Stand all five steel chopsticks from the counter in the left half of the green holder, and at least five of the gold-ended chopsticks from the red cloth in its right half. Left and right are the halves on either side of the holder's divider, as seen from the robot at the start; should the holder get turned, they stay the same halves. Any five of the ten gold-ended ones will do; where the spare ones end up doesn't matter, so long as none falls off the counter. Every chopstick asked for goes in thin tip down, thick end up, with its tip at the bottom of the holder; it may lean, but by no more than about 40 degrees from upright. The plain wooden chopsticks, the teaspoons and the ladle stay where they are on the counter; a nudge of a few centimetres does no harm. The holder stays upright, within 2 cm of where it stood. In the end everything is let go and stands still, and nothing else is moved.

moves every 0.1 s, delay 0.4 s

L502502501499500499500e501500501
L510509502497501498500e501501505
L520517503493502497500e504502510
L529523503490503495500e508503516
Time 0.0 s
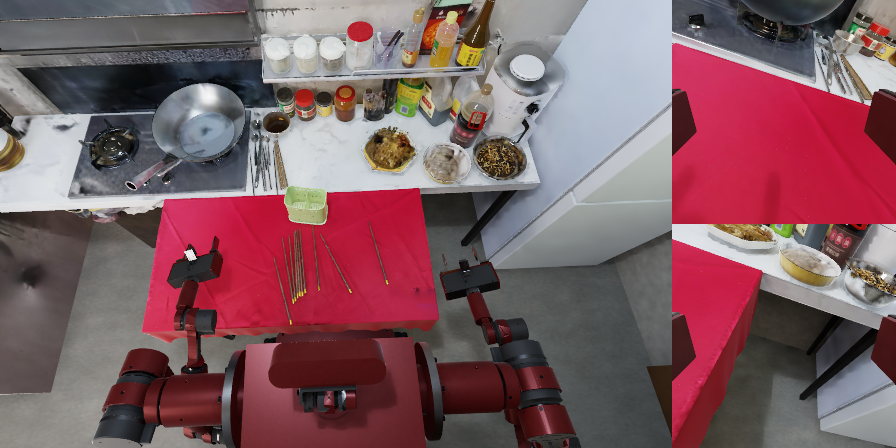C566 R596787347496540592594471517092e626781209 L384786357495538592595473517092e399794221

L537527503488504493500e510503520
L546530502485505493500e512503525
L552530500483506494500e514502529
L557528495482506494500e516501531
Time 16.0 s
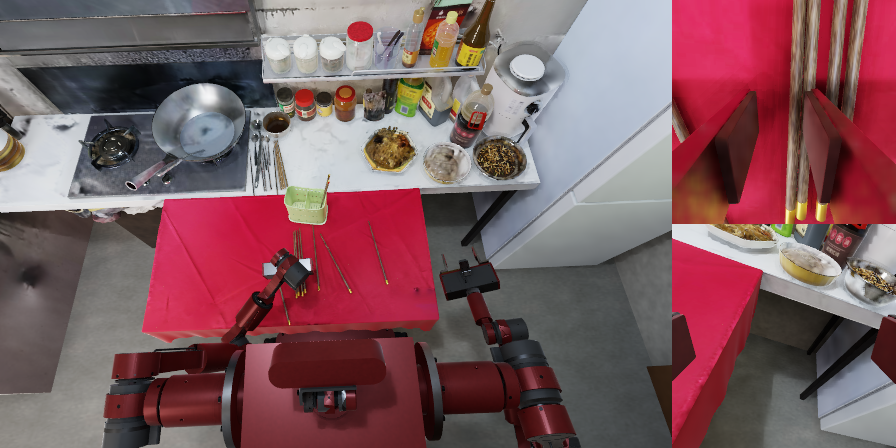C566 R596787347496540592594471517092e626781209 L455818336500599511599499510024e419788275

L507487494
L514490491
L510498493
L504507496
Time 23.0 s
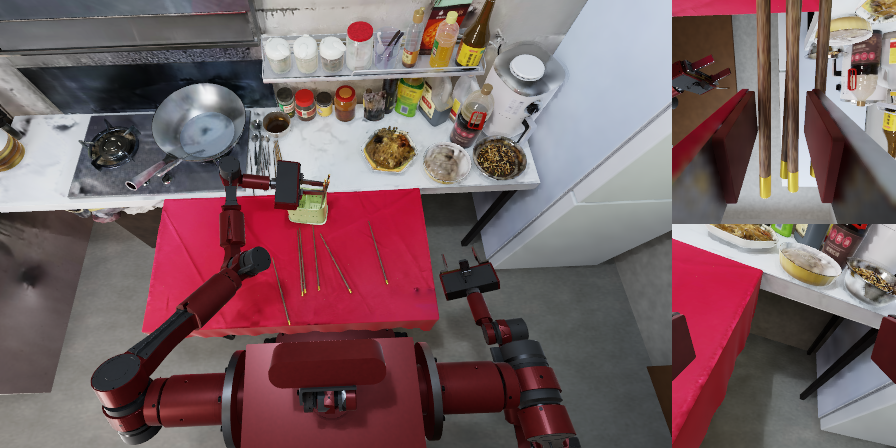C566 R596787347496540592594471517092e626781209 L485766397597523500500498600025e428741320

L487493500
L484494497500501503500
L483496493501501505500
L490506483503504510500
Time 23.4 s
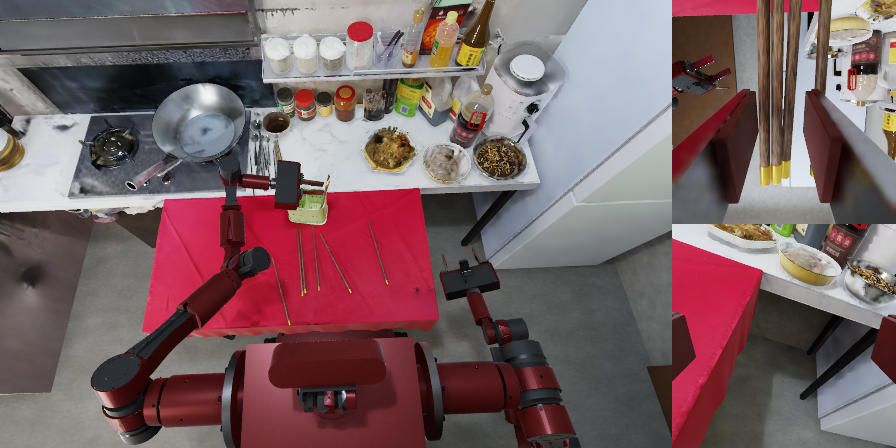C566 R596787347496540592594471517092e626781209 L485766397597523500500497600024e428741320

L497516475504508516500
L498523465507512520500
L495527461510514523500
L494528460511516522500
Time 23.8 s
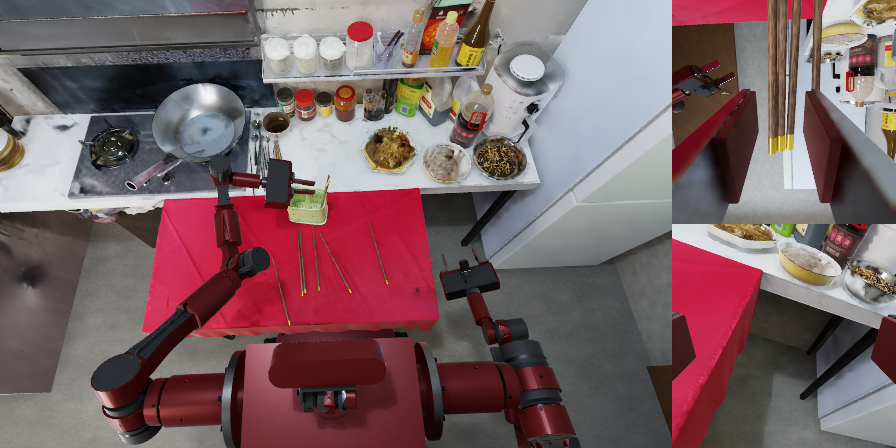C566 R596787347496540592594471517092e626781209 L478765394595532498503495600024e430742319

L493525460512518520500
L492524463513518519500
L492524464514519518500
L492523466514521517500
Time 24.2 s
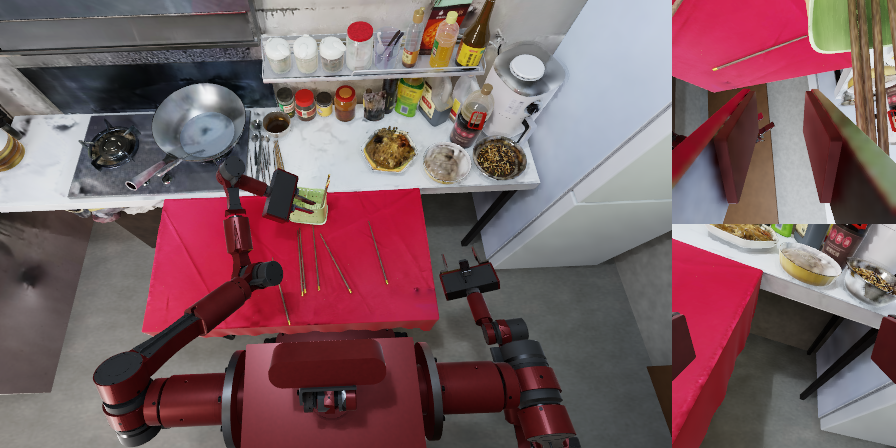C566 R596787347496540592594471517092e626781209 L476776378577562487526487596024e437747313

L491521468514521517500
L491521469514522516500
L491520471513522514500
L491519472513522514500
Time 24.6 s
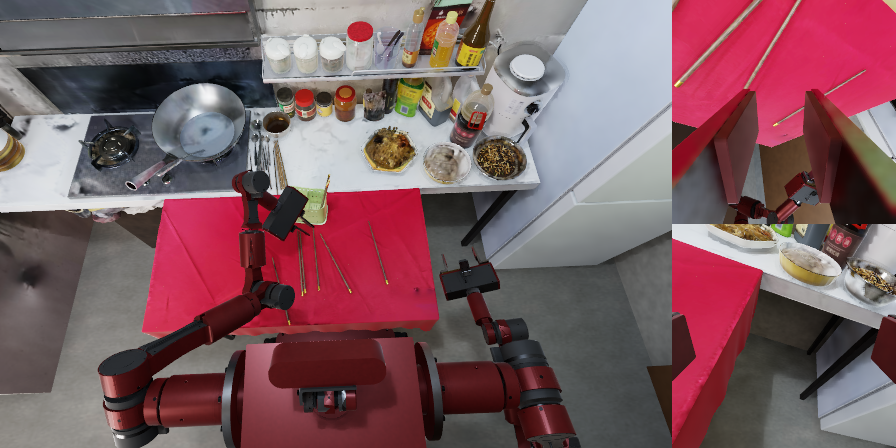C566 R596787347496540592594471517092e626781209 L473786363552584483558481579024e442755304

L492518473514523514500
L492518474514522513500
L493518475514521513500
L494517480512517511500
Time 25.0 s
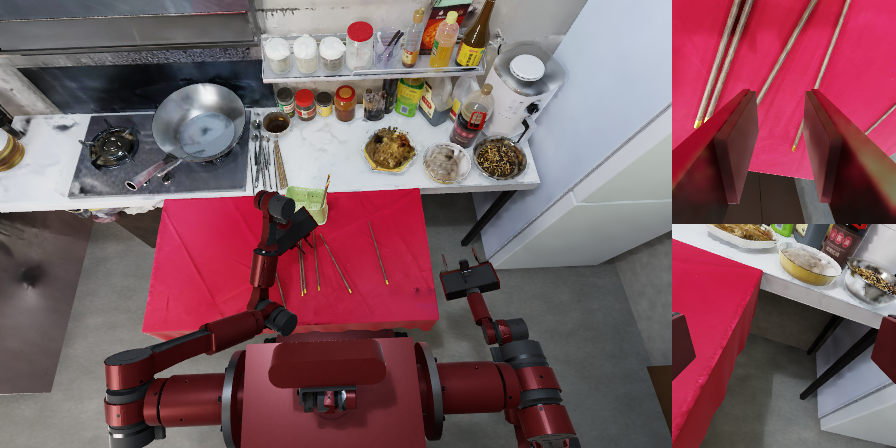C566 R596787347496540592594471517092e626781209 L470794350525596489585483551024e442766294

L495515483510514509500
L496521488506508506500
L496530492503503503500
L497525495
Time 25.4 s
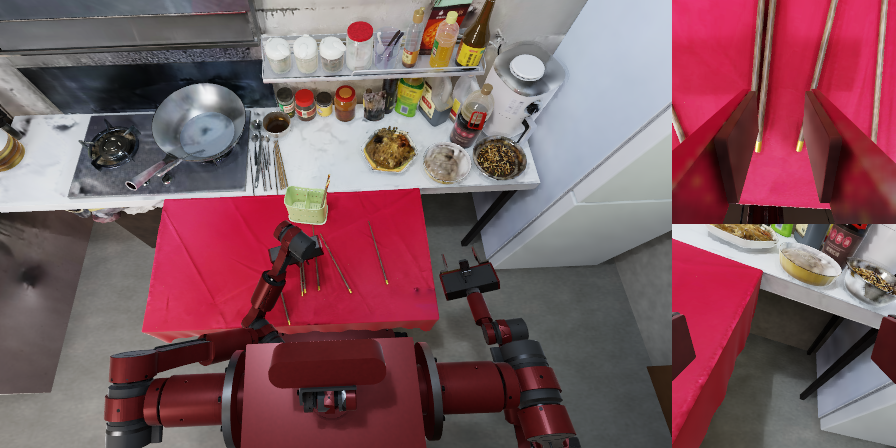C566 R596787347496540592594471517092e626781209 L467801340505600505598494520024e435777284

L497518497
L499510498
L500503499
hold
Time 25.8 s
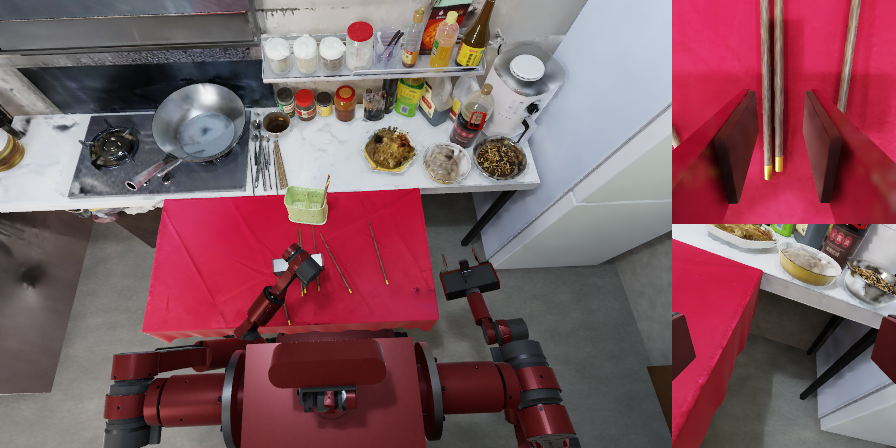C566 R596787347496540592594471517092e626781209 L466811336500599511599499512024e429783278

hold
L499506498500501501500
L498512496
L497512497
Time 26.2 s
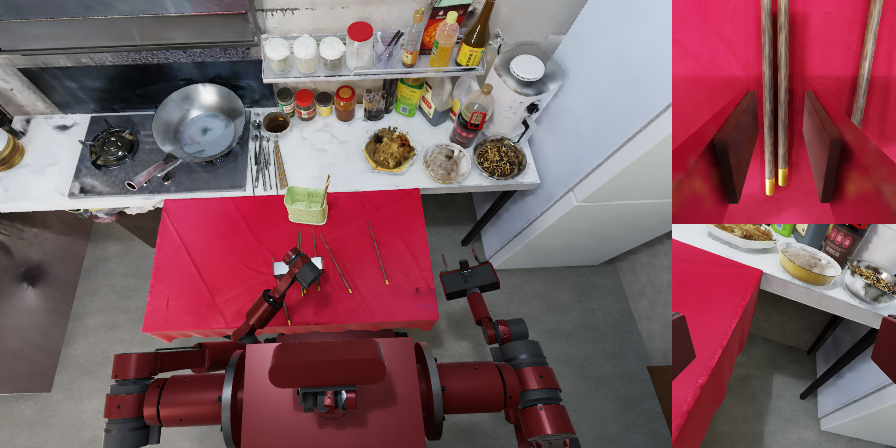C566 R596787347496540592594471517092e626781209 L466814336500599511599499512024e427785276

L498510498
L499507499
L499506499
L500503499500500500476
L500500500500500500476
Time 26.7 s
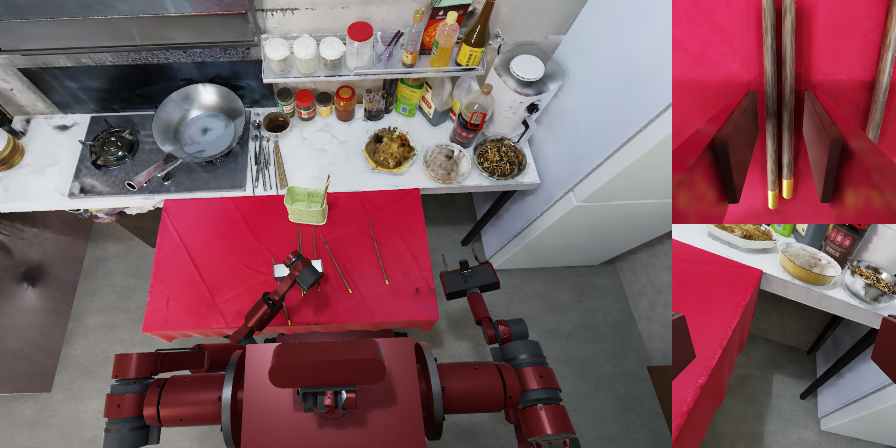C566 R596787347496540592594471517092e626781209 L465818335499599511599500511024e426786275

L500500500500500500488
L500501500500500500488
L500501500499500500488
L500491499
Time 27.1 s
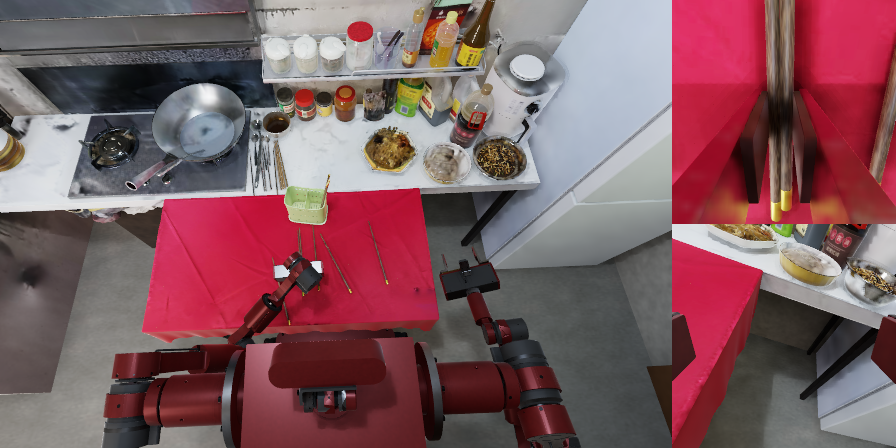C566 R596787347496540592594471517092e626781209 L465819335499599512599500511012e425786274

L500482498
L501480498e512495501
L501480499e512495501
L501488499
L500497500
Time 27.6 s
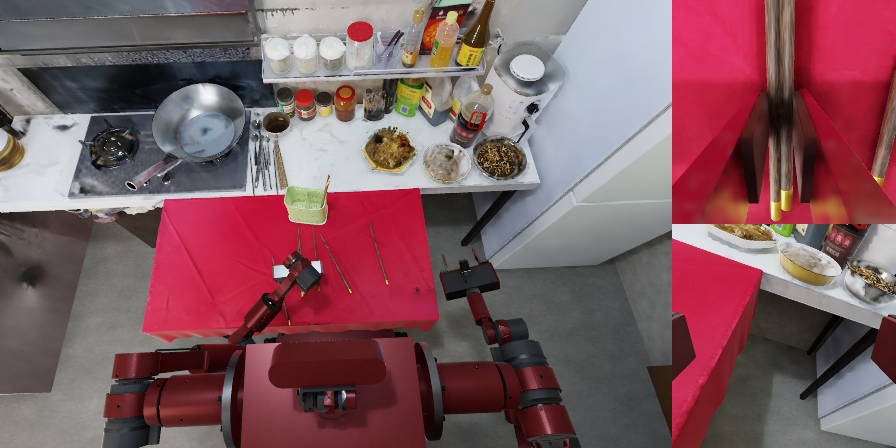C566 R596787347496540592594471517092e626781209 L464816334498599510599501511012e426786275

hold
hold
L500493499
L500486499499499499490
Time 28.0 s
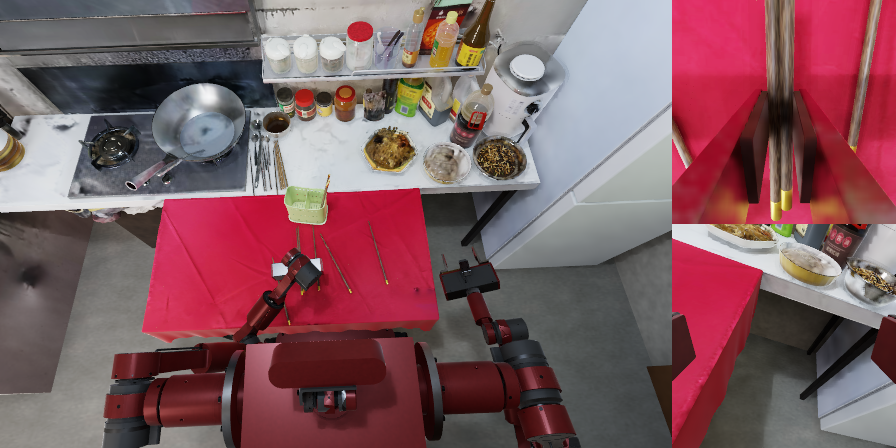C566 R596787347496540592594471517092e626781209 L465811334499599510599500511012e430784276

L503477502494494496490
L505472505490490494490
L509463511487485491490
L511456515484480488490
L513453519484479487490
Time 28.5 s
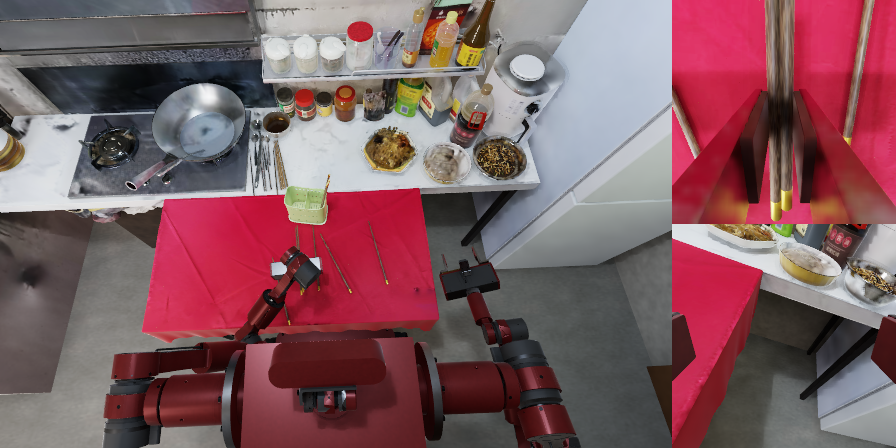C566 R596787347496540592594471517092e626781209 L465806334501600506599499515012e434780279

L513453521484478487490
L514454524484478486490
L514453527485478486490
L513452530485478486490
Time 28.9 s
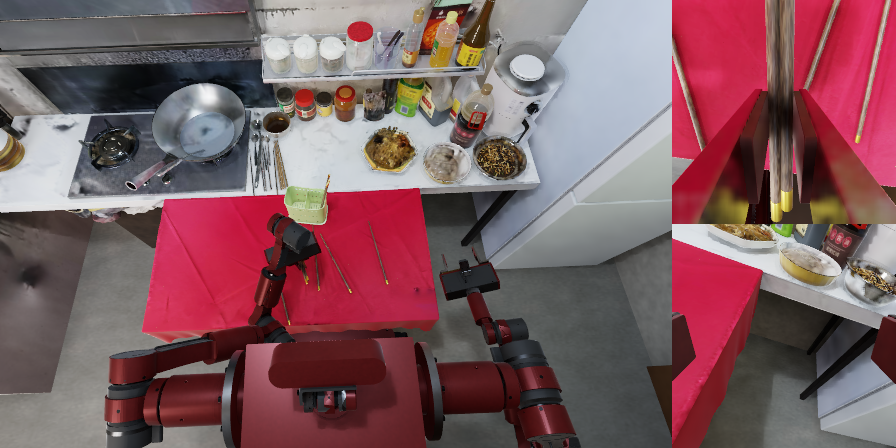C566 R596787347496540592594471517092e626781209 L469788340519597487590489543012e446766290

L513452531485478485490
L513450535485479483490
L513451537485481483490
L511451541486481481490
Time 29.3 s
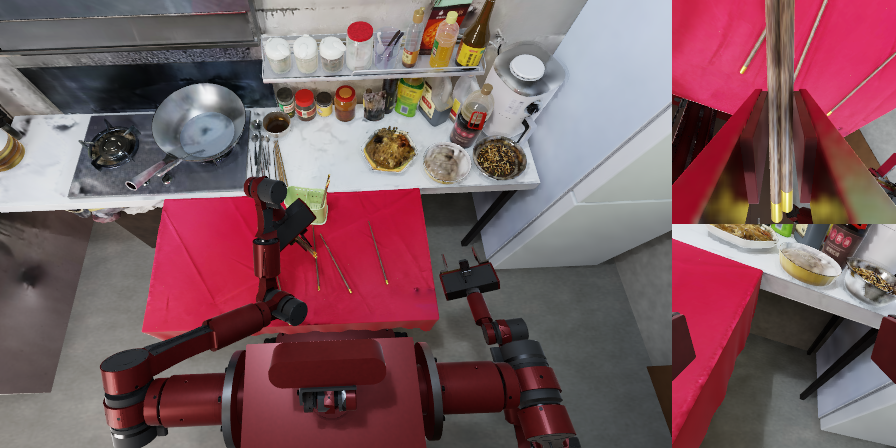C566 R596787347496540592594471517092e626781209 L474769350545586475566486573012e452746303

L510451544487481480490
L508456547488483479490
L506461549490485478490
L504472546493487480490e473500516
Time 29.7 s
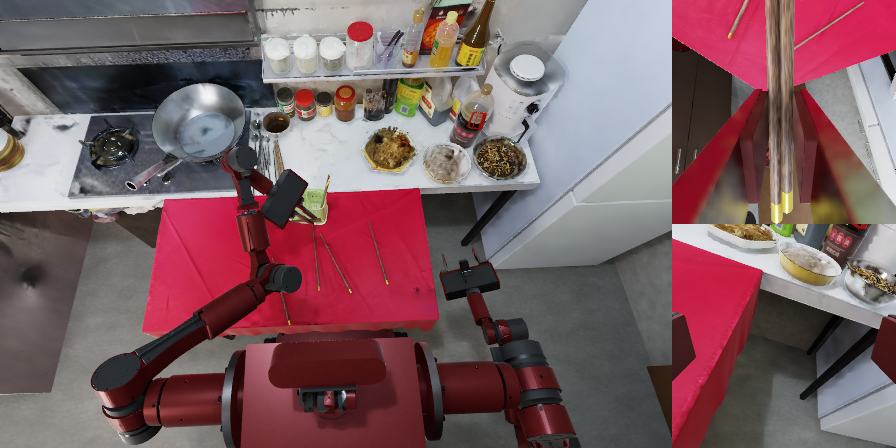C566 R596787347496540592594471517092e626781209 L480748366574563476538491592012e449730315

L503484538495490484490e474509511
L502503524498494490490
L501516512499497495490
L502533504
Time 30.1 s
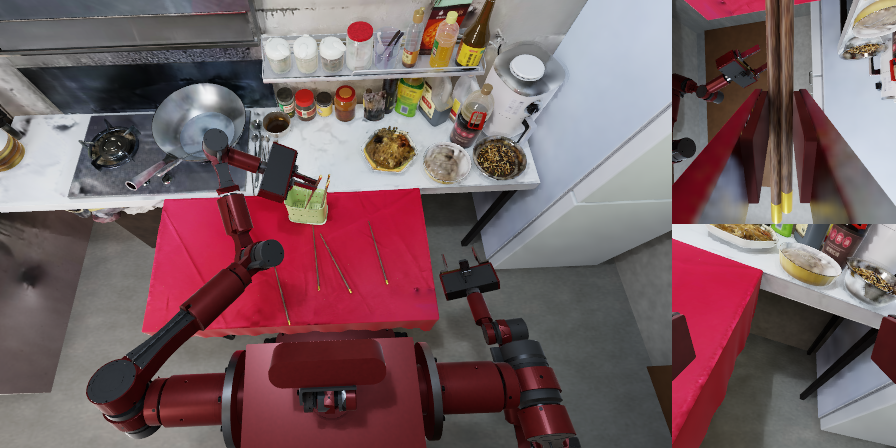C566 R596787347496540592594471517092e626781209 L483731387594533488513497599012e440723322

L502547500
L502549498500500501490e489528493
L502547498e488527494
L502543498
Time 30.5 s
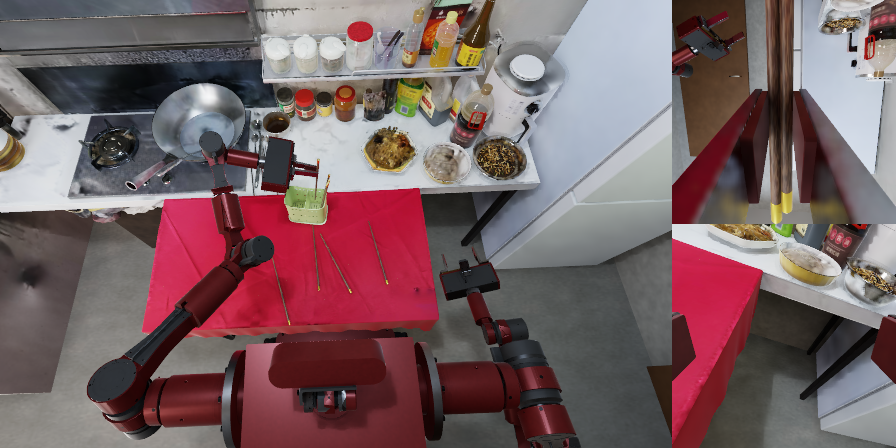C566 R596787347496540592594471517092e626781209 L483737394597523494507498600012e433729323

L502539499
L501529500
L500520500
L500510500
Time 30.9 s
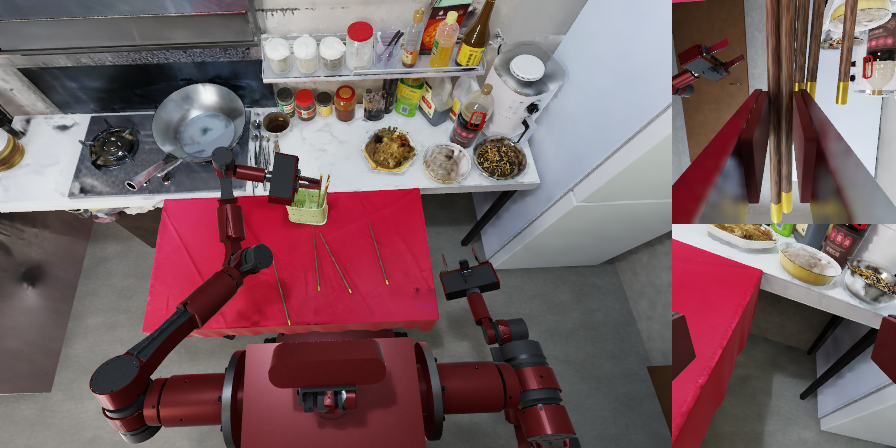C566 R596787347496540592594471517092e626781209 L484758393597524494507498600012e430738321

L500502500
hold
hold
L499500500500500501514
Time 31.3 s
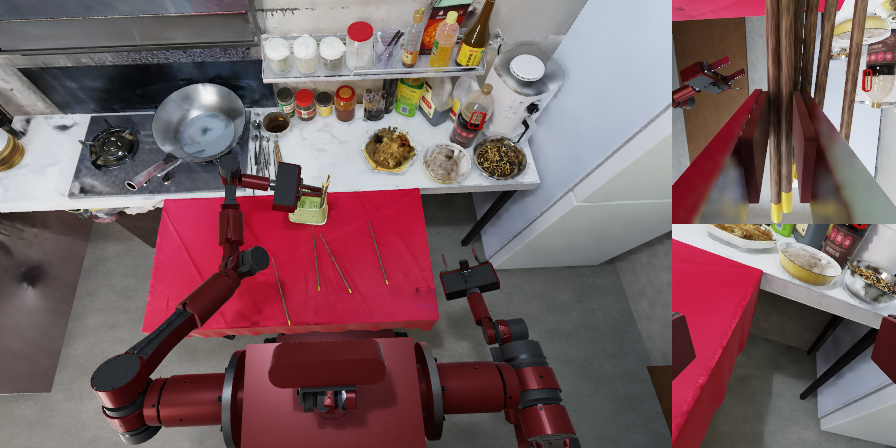C566 R596787347496540592594471517092e626781209 L485767393597524494507499600012e427741321

L500500500500500501512
hold
hold
hold
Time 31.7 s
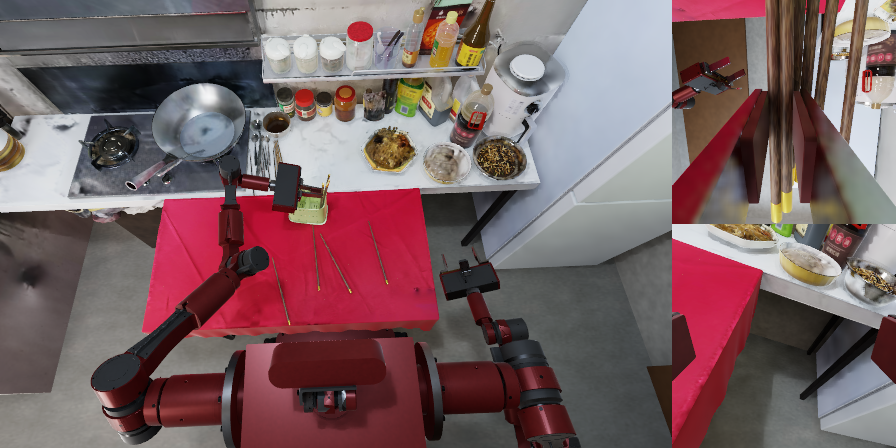C566 R596787347496540592594471517092e626781209 L485767393597524494507498600021e427741321

hold
L493497501
L487493501
L479493502501501503500
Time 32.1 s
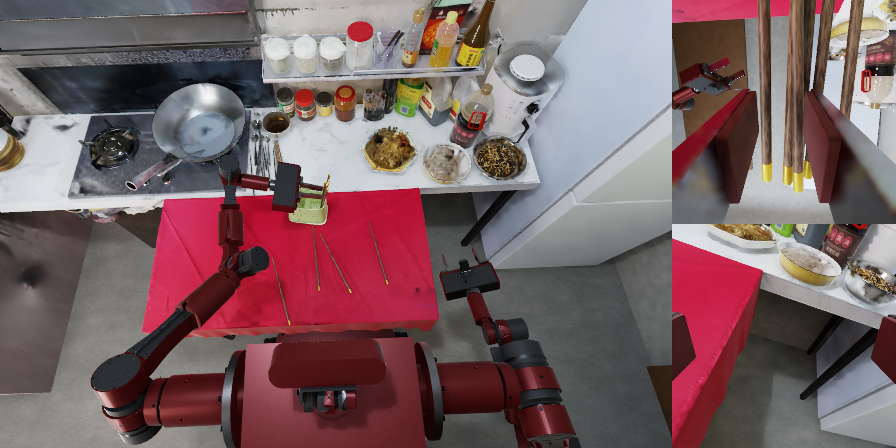C566 R596787347496540592594471517092e626781209 L484767393597524494507498600024e426741321

L472494505502501507500
L466502508505503514500
L465511508508505520500
L461515511511507523500
L458518512514509525500
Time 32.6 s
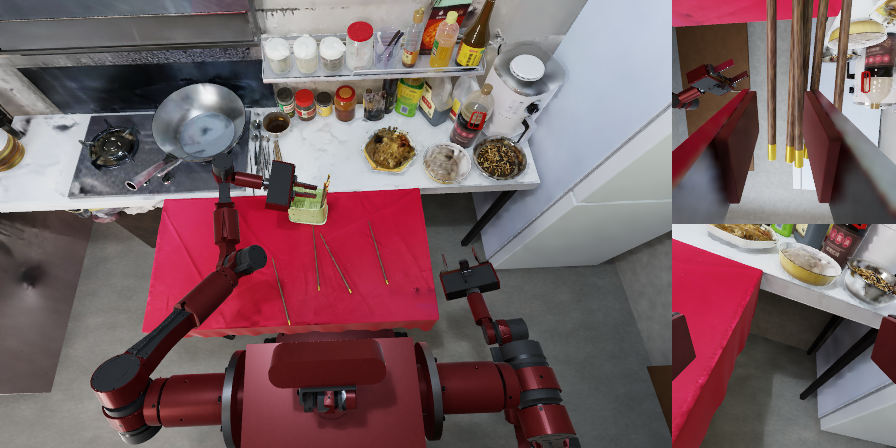C566 R596787347496540592594471517092e626781209 L476764394595529493508498600024e423740323

L458519513516511524500
L460520513516512523500e480496508
L462520515516514521494e481499506
L464521515517516520494
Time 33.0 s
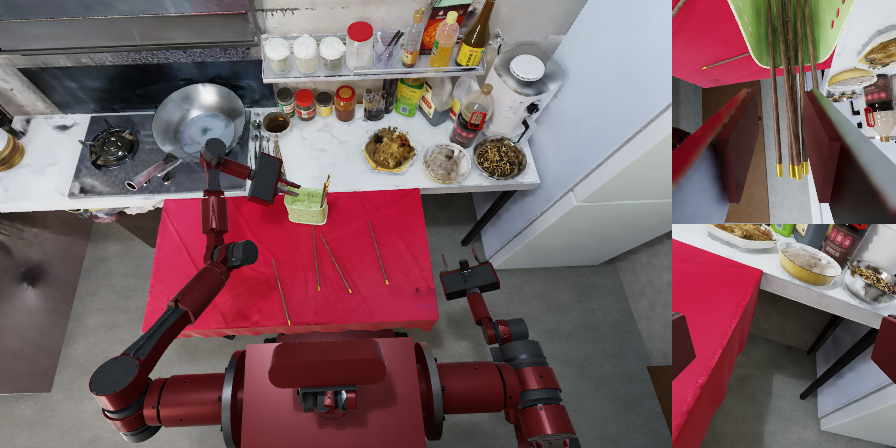C566 R596787347496540592594471517092e626781209 L460771397579561491521488597024e416736327

L464522516517517519500
L468520517516518518500
L468522518516519518500
L470521519516519517500
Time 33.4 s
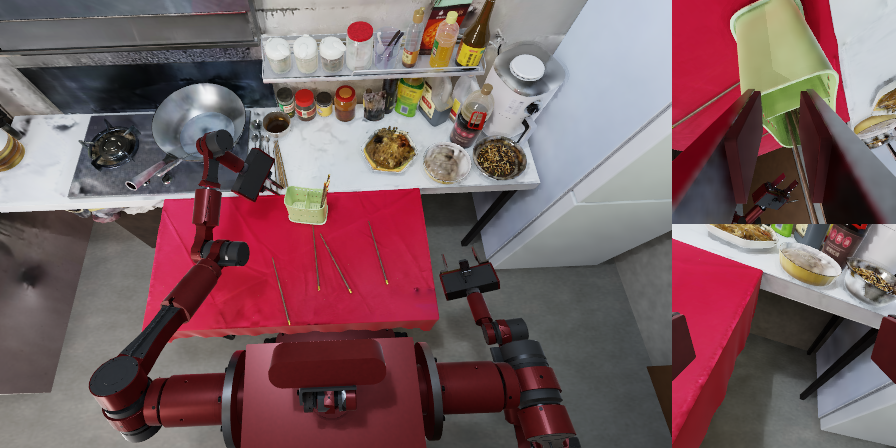C566 R596787347496540592594471517092e626781209 L443780403552585495547476585018e409734330

L471521521515519517500
L471521522514520517500
L471522524514520518500
L473522525513519517500
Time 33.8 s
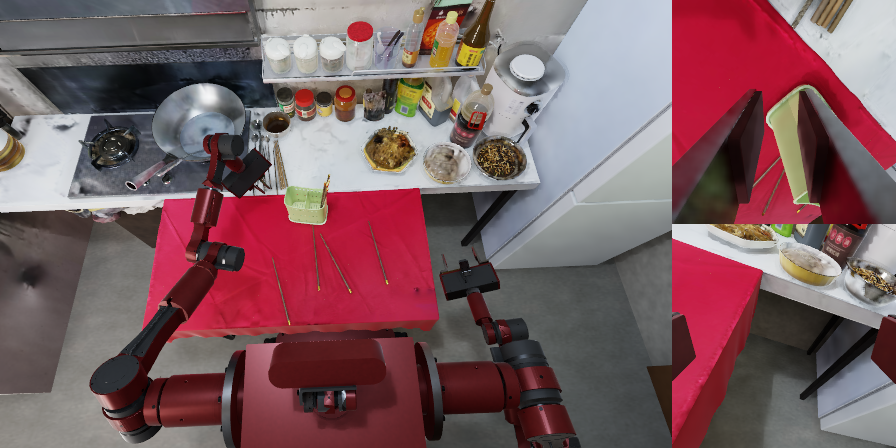C566 R596787347496540592594471517092e626781209 L429789410527596506576475560018e404736330

L478520522511516514500
L483517519509512512500
L491523509506507507500
L498531501503504504500
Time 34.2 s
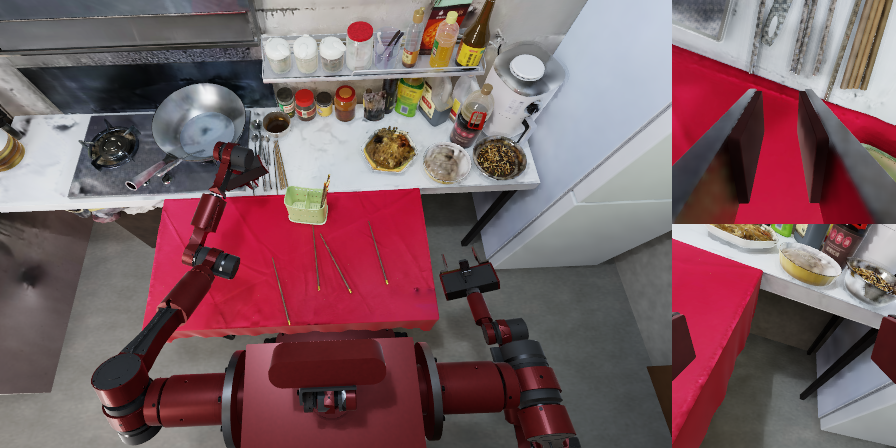C566 R596787347496540592594471517092e626781209 L416799420505597522595489530018e400741328

L502527497
L503519497
L502509499
hold
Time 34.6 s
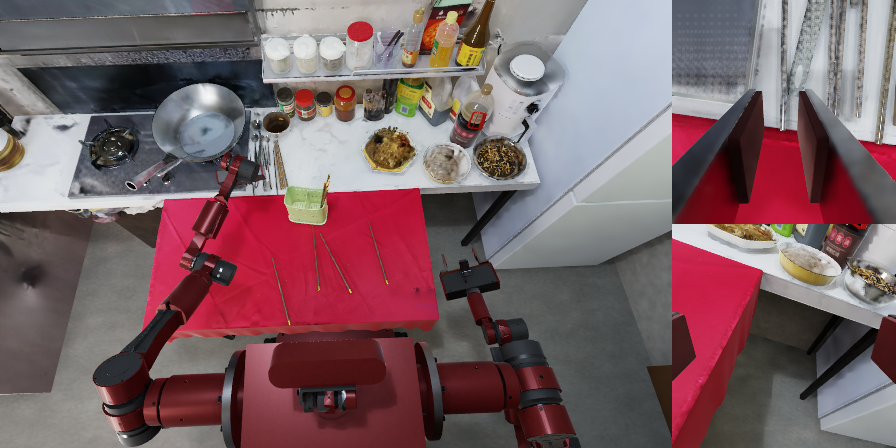C566 R596787347496540592594471517092e626781209 L411809425495595531598499518018e398745326

hold
hold
L501506500
L502513500
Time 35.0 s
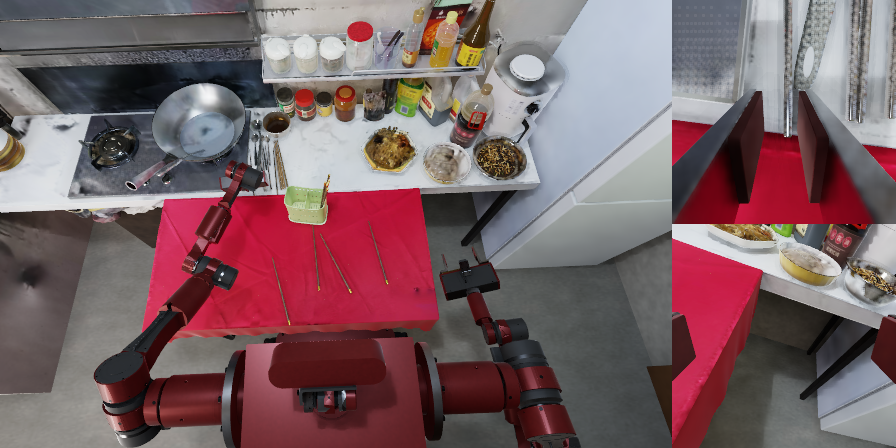C566 R596787347496540592594471517092e626781209 L412814424495595531599500517018e399748325

L503512499
L502510498
L501507499
L501506499
L501503500500501500482
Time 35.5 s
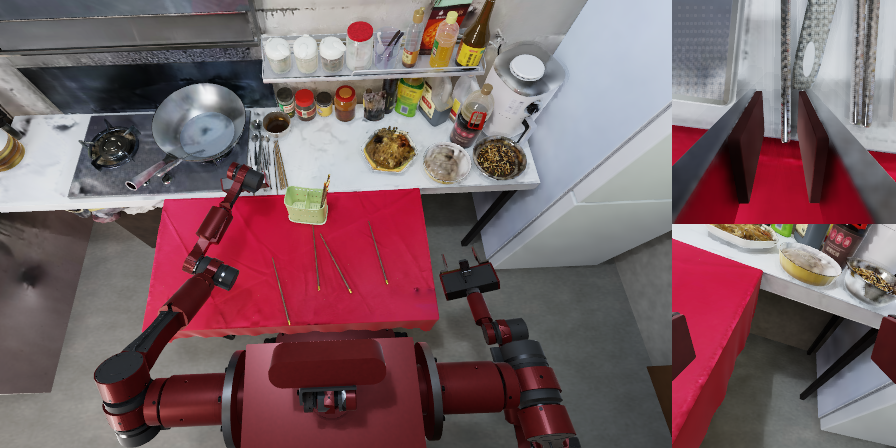C566 R596787347496540592594471517092e626781209 L412818424495595531599500517018e399748325

L500501500500501500482
hold
hold
hold
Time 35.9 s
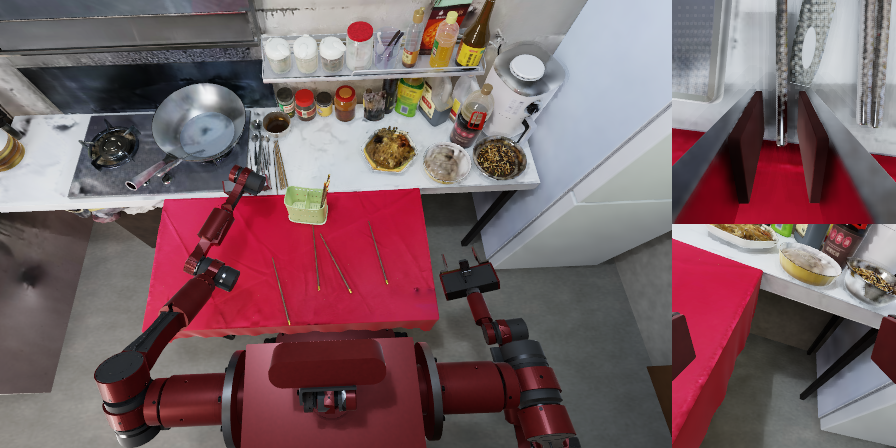C566 R596787347496540592594471517092e626781209 L413820424495595532599500517004e400748324

L500495499
L500489498
L499483498
L498478497
L498481498
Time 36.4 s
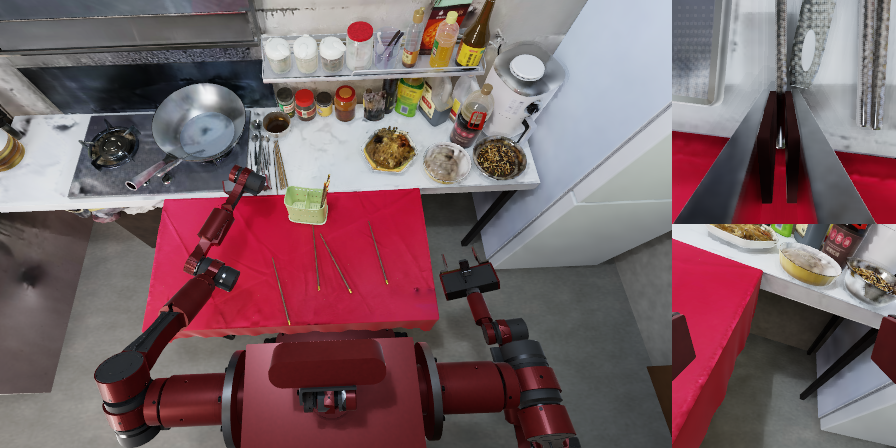C566 R596787347496540592594471517092e626781209 L413819424495595531599500516004e399749324

L498487498
L499493500
L500498501
hold
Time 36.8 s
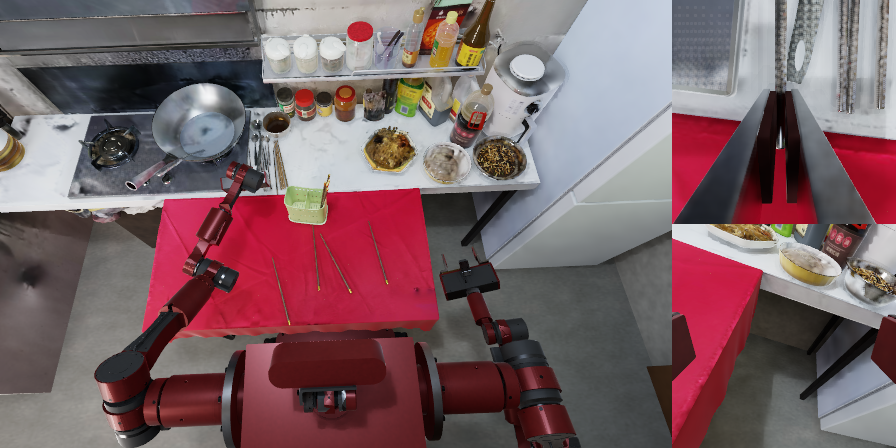C566 R596787347496540592594471517092e626781209 L413811423495595531599500516004e399749324

hold
hold
L501492498500499499496
L502486496
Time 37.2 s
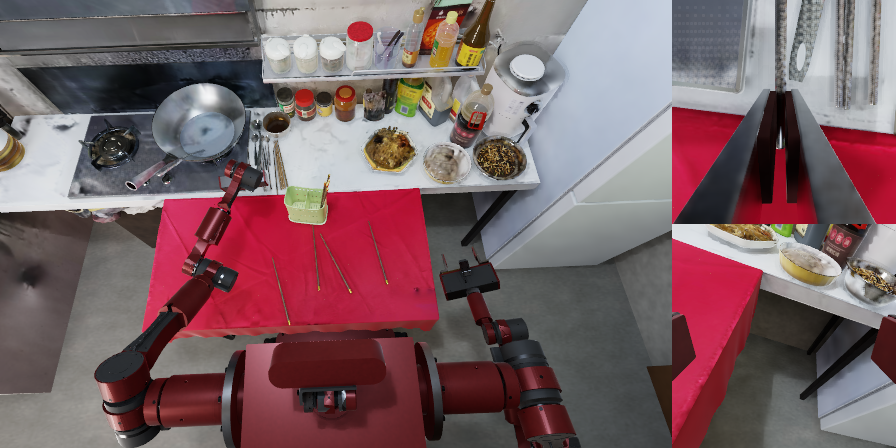C566 R596787347496540592594471517092e626781209 L413810422495595531599500516004e398749324

L509475491495495495496
L516465486490491491496
L524454483488486487496
L530449481486481484496
L531449482487480483496
L532449483487479483496
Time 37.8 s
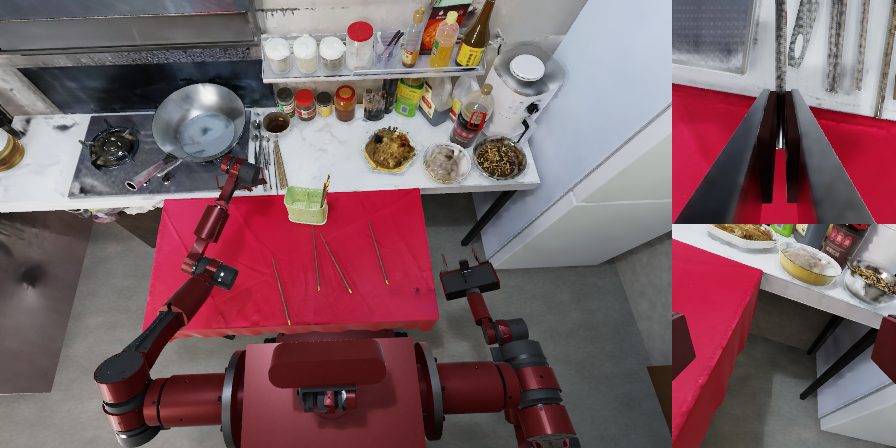C566 R596787347496540592594471517092e626781209 L416800418500597524597494524004e400745326

L531451486487479483496
L532452488487478483496
L532452489487478483496
L531453491487479483496
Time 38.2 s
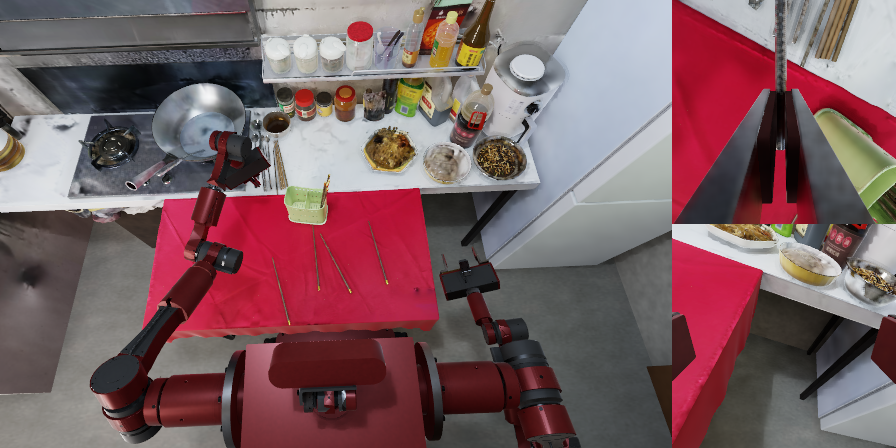C566 R596787347496540592594471517092e626781209 L429779410521598507581479555004e406732331

L531453493486480483496
L532451493485481482496
L532451494485483480496e502486502
L532452495485484479496e501492501
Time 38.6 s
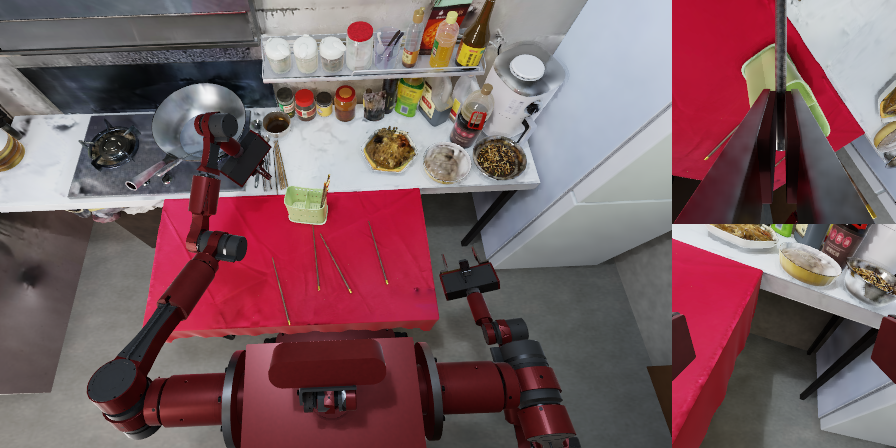C566 R596787347496540592594471517092e626781209 L443759406546589500550475583004e411722333

L531459495485487478496
L529463496486489477496
L524476497490493482496
L519489497494496486496
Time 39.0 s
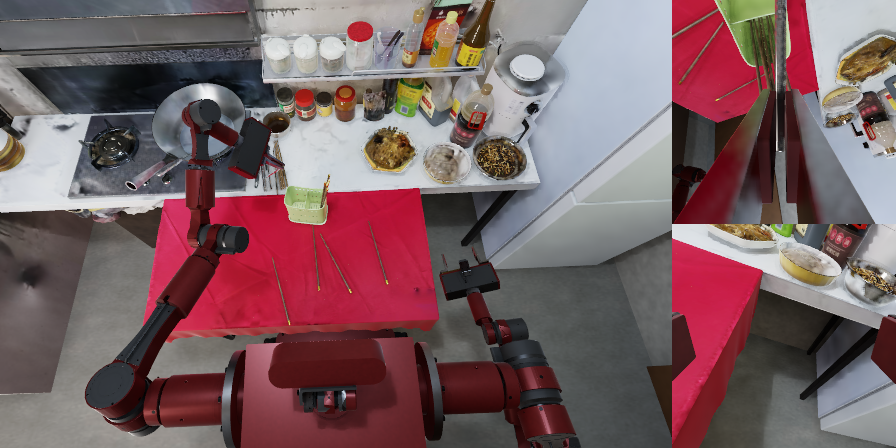C566 R596787347496540592594471517092e626781209 L456738404570571497518486597004e414716334

L512507498497498493496e499521496
L507521499e494523496
L505539500499499503496
L506550500500499505496
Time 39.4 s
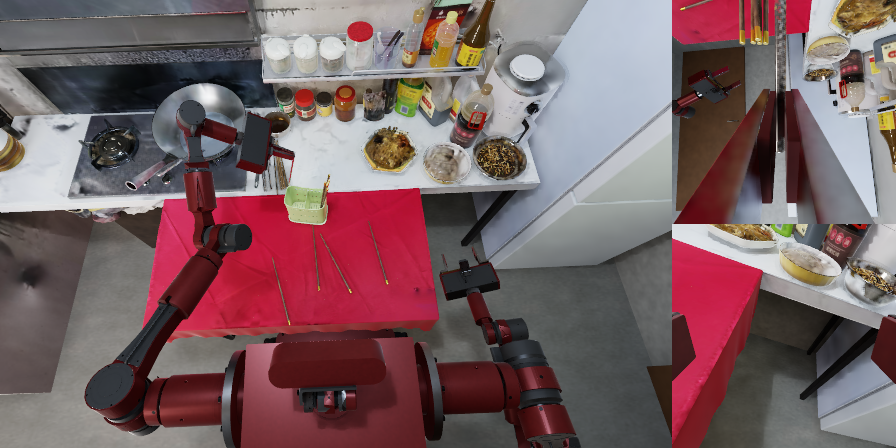C566 R596787347496540592594471517092e626781209 L467727403588548498504497600004e417718332

L506552500501500506496
L506547500501500506496
L505542499501500506496
L504540498500500506496e497517494
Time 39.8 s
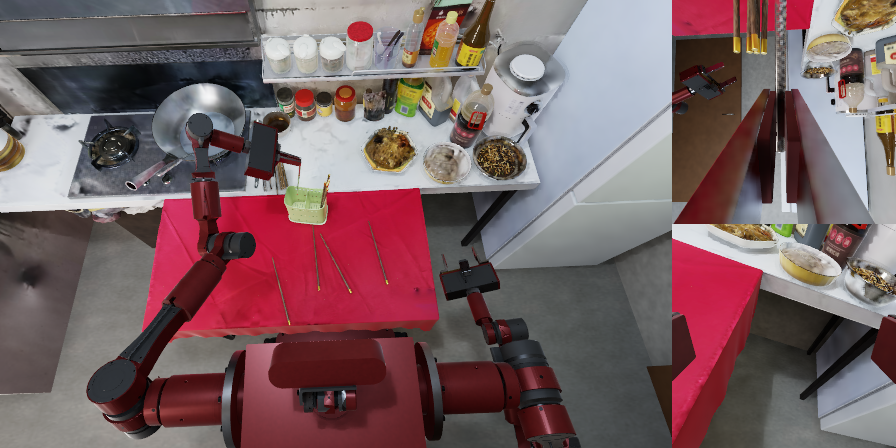C566 R596787347496540592594471517092e626781209 L470741403587549499503498600004e418727330

L503529499500500505496e496512496
L503521499500500504496
L501510500
hold
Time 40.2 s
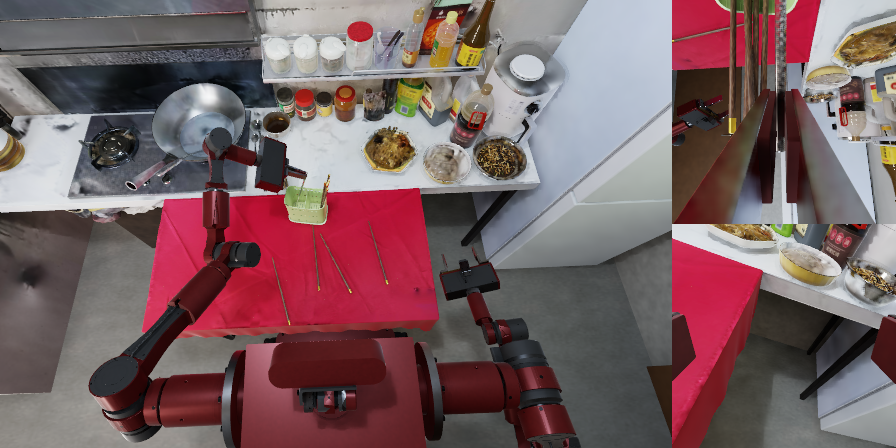C566 R596787347496540592594471517092e626781209 L473759403582557499504496600004e419734327

hold
hold
L500500500500500500514
L500500500500500500512
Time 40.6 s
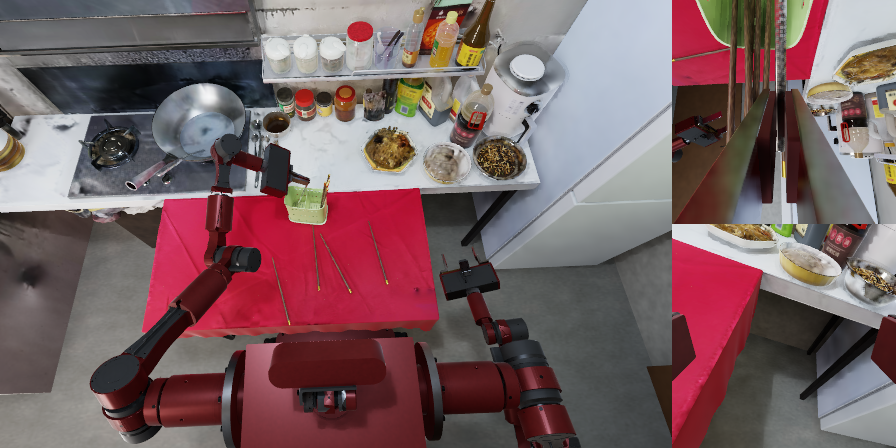C566 R596787347496540592594471517092e626781209 L473765403580560499503497600004e418737326

hold
hold
hold
hold
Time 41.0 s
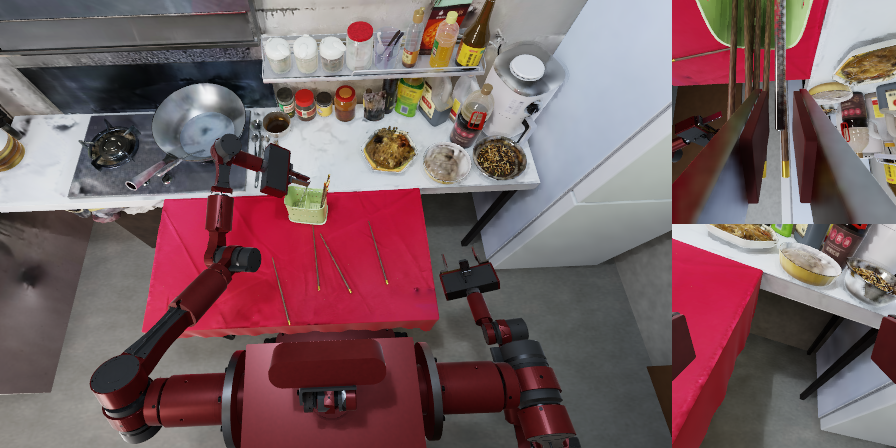C566 R596787347496540592594471517092e626781209 L473765403580560499503497600016e418737326

L495495500
L490489501
L486489501501501502500
L482489502502502504500
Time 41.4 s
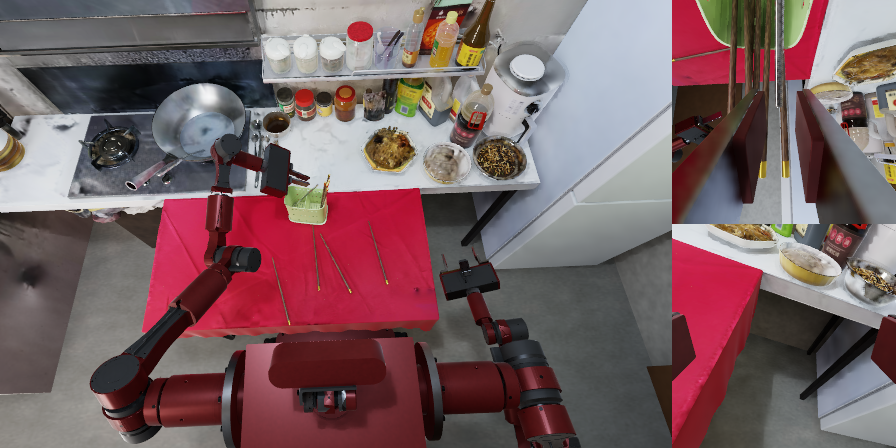C566 R596787347496540592594471517092e626781209 L473765403580560499503497600016e418736327

L480503505505504509500
L479516507508506514500
L474524509511510519500
L469529511514514522500
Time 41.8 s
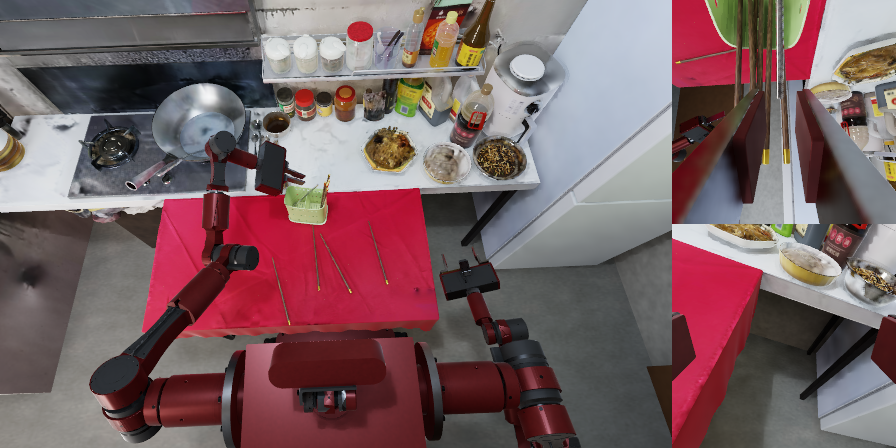C566 R596787347496540592594471517092e626781209 L467761403578562499505496600016e416735328

L469526512516516520500
L470526512516518519500
L472525514515519518500
L472525515515520518500
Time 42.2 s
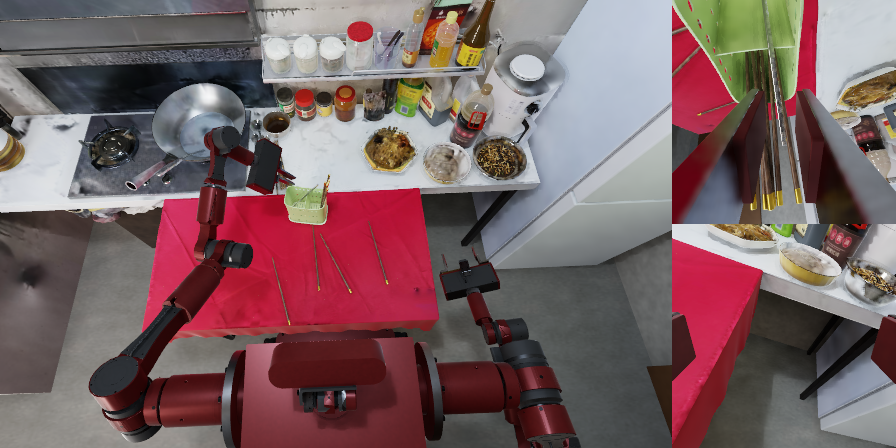C566 R596787347496540592594471517092e626781209 L456771406558581500523484596016e411732330

L473524516515520517504
L474524517515521516500
L475523518514522516500
L476523519513521516500
